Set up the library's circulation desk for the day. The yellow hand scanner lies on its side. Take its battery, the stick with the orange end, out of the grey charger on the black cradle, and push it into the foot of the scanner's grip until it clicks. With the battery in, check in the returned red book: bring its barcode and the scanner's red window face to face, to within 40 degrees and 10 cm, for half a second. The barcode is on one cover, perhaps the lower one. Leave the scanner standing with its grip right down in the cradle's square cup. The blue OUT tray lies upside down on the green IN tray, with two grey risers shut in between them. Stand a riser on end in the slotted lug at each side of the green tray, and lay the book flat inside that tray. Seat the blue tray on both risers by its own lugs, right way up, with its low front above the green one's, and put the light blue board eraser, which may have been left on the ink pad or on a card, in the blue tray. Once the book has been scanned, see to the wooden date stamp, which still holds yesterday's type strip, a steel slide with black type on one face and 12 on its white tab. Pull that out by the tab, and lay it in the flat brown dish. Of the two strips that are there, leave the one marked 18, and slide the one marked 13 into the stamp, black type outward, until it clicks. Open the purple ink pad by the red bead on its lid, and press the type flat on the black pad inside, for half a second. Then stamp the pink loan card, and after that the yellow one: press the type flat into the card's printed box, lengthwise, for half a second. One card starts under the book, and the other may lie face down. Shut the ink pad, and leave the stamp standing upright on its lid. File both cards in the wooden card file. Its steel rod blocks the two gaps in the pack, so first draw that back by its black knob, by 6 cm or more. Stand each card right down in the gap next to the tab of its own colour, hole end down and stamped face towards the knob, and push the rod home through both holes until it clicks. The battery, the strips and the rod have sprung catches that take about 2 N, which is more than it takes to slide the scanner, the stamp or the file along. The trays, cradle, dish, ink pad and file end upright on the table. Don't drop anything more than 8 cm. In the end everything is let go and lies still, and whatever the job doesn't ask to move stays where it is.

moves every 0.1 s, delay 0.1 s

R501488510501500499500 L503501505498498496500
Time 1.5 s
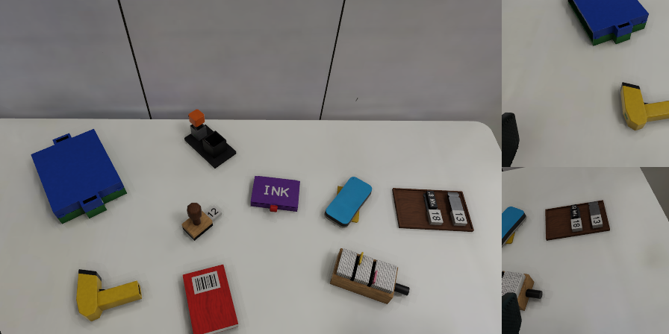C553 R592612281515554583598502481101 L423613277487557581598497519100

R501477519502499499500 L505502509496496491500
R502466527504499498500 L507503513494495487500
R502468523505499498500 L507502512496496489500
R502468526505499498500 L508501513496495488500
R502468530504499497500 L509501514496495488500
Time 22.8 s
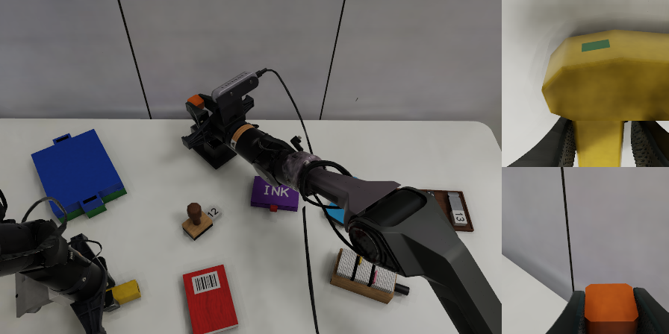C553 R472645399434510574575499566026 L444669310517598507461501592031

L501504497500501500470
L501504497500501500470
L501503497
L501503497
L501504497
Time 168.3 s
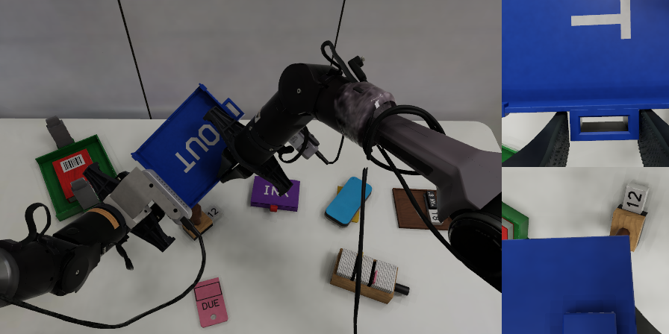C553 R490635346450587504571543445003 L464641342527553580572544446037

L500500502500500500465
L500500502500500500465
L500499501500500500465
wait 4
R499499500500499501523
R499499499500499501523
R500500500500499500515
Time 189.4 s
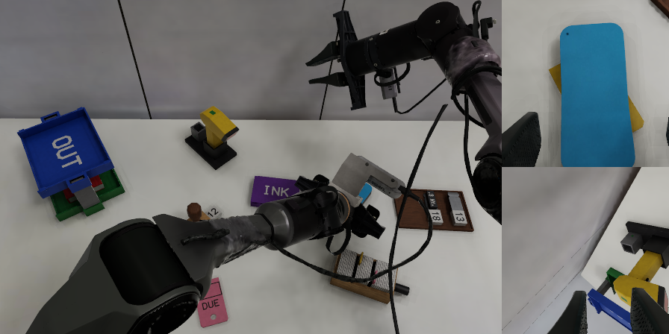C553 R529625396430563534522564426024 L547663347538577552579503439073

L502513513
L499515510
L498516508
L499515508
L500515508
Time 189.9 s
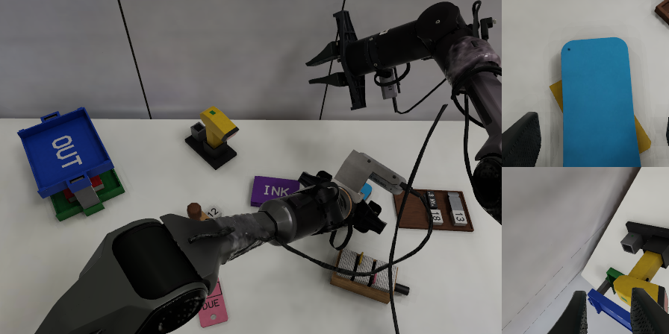C553 R529625396430563534522564426024 L549665350538576553579503438073

L500515506
L499516506
L499515506
L497514505
L495512504
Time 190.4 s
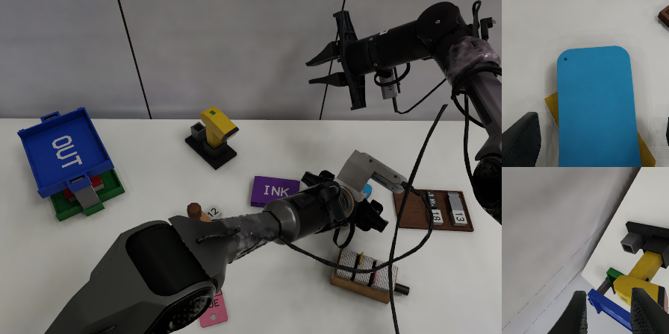C553 R529625396430563534522564426024 L551668352539575553578502438073

L494510503
L494509503
L494509502
L494510502499499502460
L495509501499499502460
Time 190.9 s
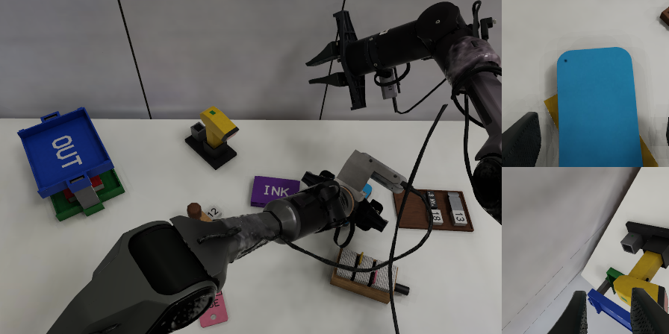C553 R529625396430563534522564426024 L551669353539576552578502438066

L496506501499499501460
L498503500500500501460
L498503500500500501460
L498503500500500501460
L498502500
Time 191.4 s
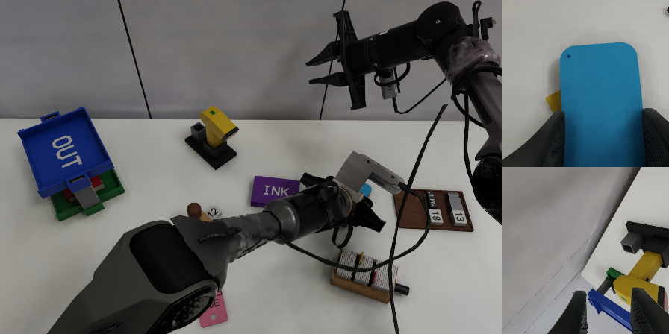C553 R529625396430563534522564426024 L551670353538576552579503438042

L499502499
L499502499
L499502500
L499502500
L499502500
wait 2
L498486500
L498471501500499500490
L486459514501496498490
L478447527503492494490
L470441538505489491490
L463441543505487491490
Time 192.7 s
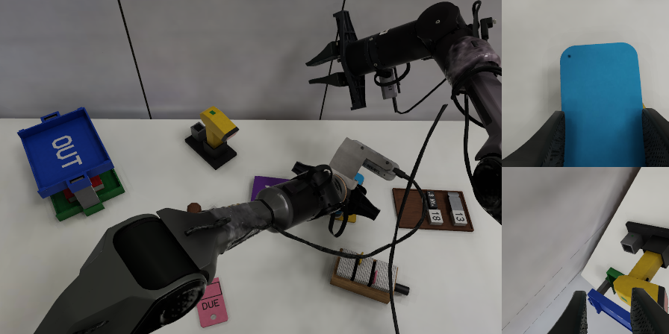C553 R529625396430563534522564426024 L545662357535577554582503443042

L465450537505488492490
L468458530505490493490
L471463525505491494490
L483470516504495495490
L482469516504495495490
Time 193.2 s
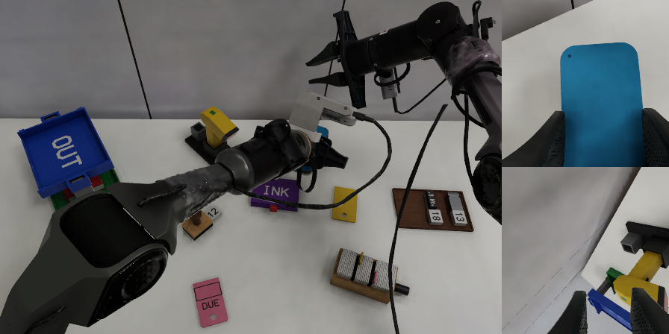C553 R529625396430563534522564426024 L529649371529572563591500458042

L478468518504494495490
L472467520504492495490
L478471516504494495490
L475472516504493496490
L472473516504493496490
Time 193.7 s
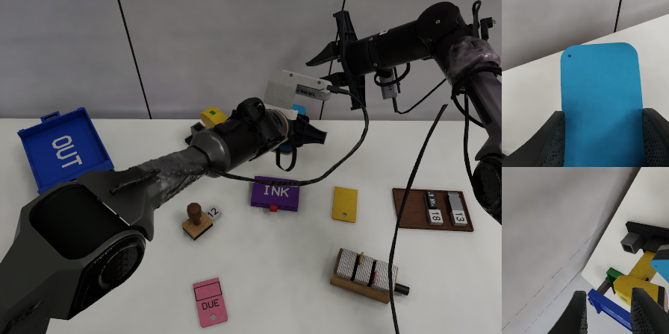C553 R529625396430563534522564426024 L519642378525570567595498468042

L469471517504492496490
L476473513504494496490
L473474512504494496490
L468475513503493497490
L465475513504492496490
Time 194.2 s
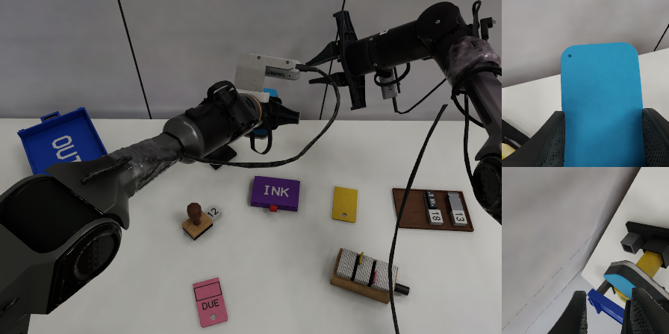C553 R529625396430563534522564426024 L506638384518569570598496478042

L475476511504494497490
L472478509503493497490
L468478509503493497490
L464478509503492497490
L473479507504494497490
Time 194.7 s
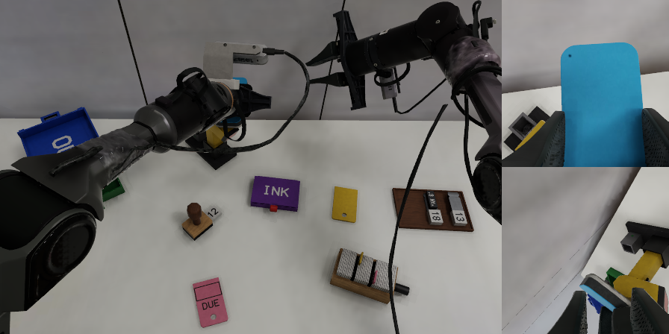C553 R529625396430563534522564426024 L493634388511568572599495490042

L470480506504493497490
L466481505503492498490
L463480505503492497490
L472480505503494498490
L469482503503493498490
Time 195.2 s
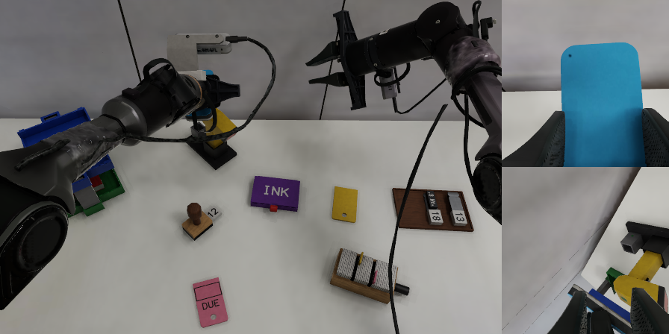C553 R529625396430563534522564426024 L478632390503568573600494502042

L466483502503492498490
L462484500503491498490
L471484500503494498490
L469486499502493498490
L466488497502493499490
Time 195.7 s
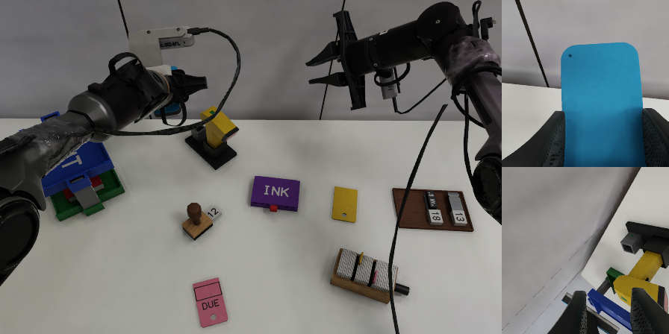C553 R529625396430563534522564426024 L463630390494568573599493514042

L462489495502491499490
L471488497502494499490
L470490495502493499490
L467492493501493499490
L463495490500492499490
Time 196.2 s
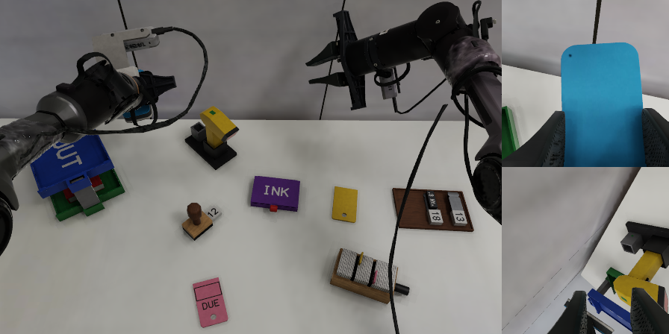C553 R529625396430563534522564426024 L449631388486569571596494526042

L473493493501494499490
L472495491501493499490
L470498488500493500490
L466501486499492500490
L474498490500494500490
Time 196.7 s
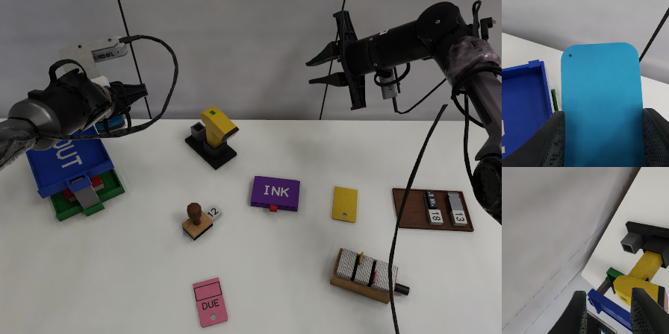C553 R529625396430563534522564426024 L436634383478572566593495537042

L474500488500494500490
L473502485499493500490
L470505482498492500490
L477502487499494500490
L479504487499495500490
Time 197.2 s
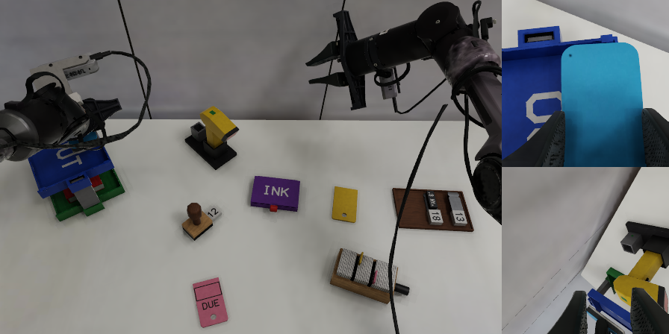C553 R529625396430563534522564426024 L423640376470575558588499547042

L482505487499496500490
L485506487499496500490
L490501492
L495501498
L499502502503500499490
